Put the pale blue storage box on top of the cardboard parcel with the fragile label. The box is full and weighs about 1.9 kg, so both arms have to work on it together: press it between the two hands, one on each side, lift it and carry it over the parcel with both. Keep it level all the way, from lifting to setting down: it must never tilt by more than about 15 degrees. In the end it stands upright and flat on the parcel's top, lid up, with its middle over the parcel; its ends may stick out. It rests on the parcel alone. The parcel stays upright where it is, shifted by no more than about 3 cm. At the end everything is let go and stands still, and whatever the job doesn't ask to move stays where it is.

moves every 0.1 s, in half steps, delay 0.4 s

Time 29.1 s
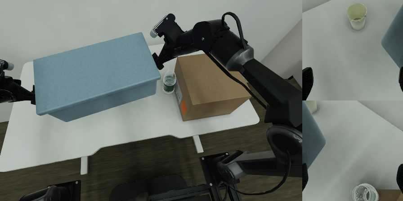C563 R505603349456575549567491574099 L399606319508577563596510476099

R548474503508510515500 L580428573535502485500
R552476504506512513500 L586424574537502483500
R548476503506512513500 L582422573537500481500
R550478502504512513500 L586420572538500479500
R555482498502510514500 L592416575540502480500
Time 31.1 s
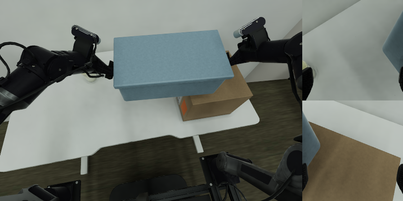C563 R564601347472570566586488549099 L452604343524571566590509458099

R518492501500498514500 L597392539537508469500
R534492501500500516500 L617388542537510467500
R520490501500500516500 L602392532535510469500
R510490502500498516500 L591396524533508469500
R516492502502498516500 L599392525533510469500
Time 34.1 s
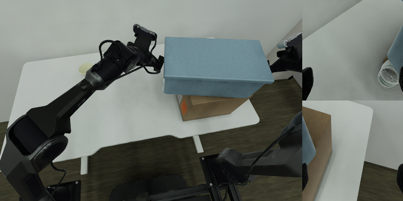C563 R604611348484568571591483537099 L492615359531568567587508452099

R464520497495490517500 L557444501523512481500
R464520497495490519500 L557446499523512481500
R464520497493490519500 L557446499523512481500
R464520497493490519500 L557446499523514481500
R464520497493492519500 L557446499523514483500
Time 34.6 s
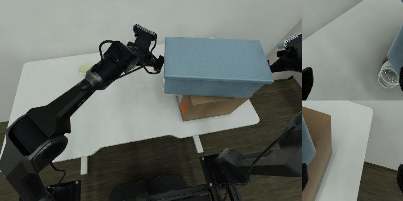C563 R604611348483568571591483538099 L492615359531568567587508452099

R464520497493490517500 L557446499523514483500
R467534493491490517500 L551476498518514491500
R469548491490488515500 L547506499512514498500
R469548491490488515500 L547506499512514498500
R481550491488492512500 L532514505512512500500
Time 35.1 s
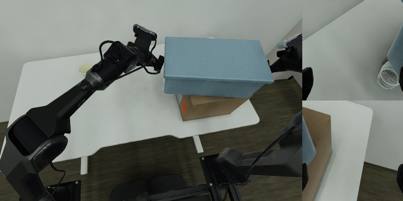C563 R604611348483568572591483538099 L492615359531567567587508452099

R496554489489494508500 L517524511509510505500
R514552490489496508500 L496522514509508505500
R534548489491498507500 L475520516507506507500
R549538483491498507500 L460514512507506507500
R554526478491498505500 L450496511509506505500
R550518479493496505500 L453470503510506502500
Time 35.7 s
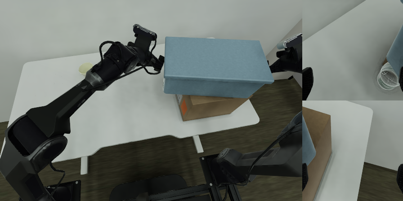C563 R604612348483568572591483537099 L493615359532567568587507452099

R541516484493494507500 L464456497512506502500
R535522485491494507500 L473458494510506502500
R526514488491494507500 L479452481508504503500
R524508489493496507500 L478446470505504505500
R518520489491496507500 L485464481505504505500
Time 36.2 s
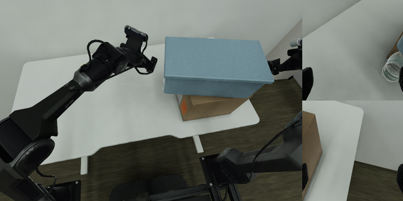C563 R613608348486566574592482534099 L485613357532568566587506452099

R512538486489496508500 L495484495507504505500
R508550485487496508500 L501500508509506505500
R506554485487496508500 L502506512509506507500
R508554485487496508500 L502506514509506505500
R508554485487496508500 L500506514509504505500
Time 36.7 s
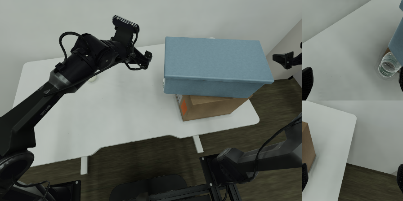C563 R618601348486564576592480534099 L481601351533567567588504452099

R504544486489496506500 L500506512507504505500
R500530490491496503500 L500504512505504505500
R499516496 L501504508
R500506498 L499506508
L499506506
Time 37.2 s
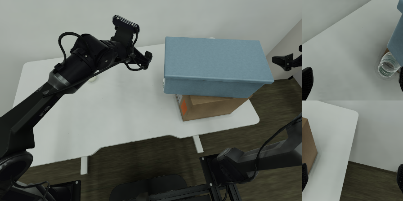C563 R619604347484566574592484534099 L481602351533566567587505452099

L497506504
L497504504
hold
hold
hold
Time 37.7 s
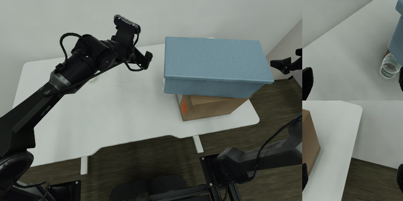C563 R619607347482568572592485536099 L482602352534565568586508450099

hold
hold
hold
hold
hold
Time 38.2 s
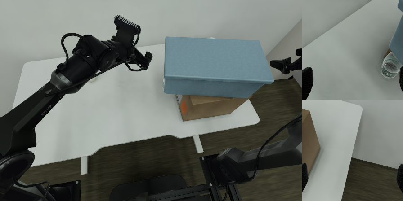C563 R618607347482568572592485536099 L482602352533566568586508450099

hold
hold
hold
hold
hold
